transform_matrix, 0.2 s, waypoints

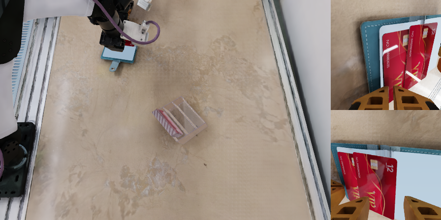R 262 62 43, 8 32 -94, -19 -92 -33, 32. L 258 150 24, -12 -67 -73, -13 -72 68, 0. Camera 382 -537 753, 2 44 -90, 100 -3 1
right matrix: 0.979 -0.190 0.079 0.262 -0.205 -0.925 0.321 0.062 0.012 -0.330 -0.944 0.043; gripper: 0.032
left matrix: 0.984 -0.132 -0.122 0.258 -0.180 -0.719 -0.671 0.150 0.001 0.682 -0.731 0.024; gripper: 0.000

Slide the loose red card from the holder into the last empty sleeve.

right matrix: 0.977 -0.201 0.073 0.265 -0.214 -0.928 0.305 0.071 0.007 -0.314 -0.950 0.030; gripper: 0.033
left matrix: 0.981 -0.143 -0.129 0.256 -0.193 -0.726 -0.660 0.149 0.001 0.673 -0.740 0.020
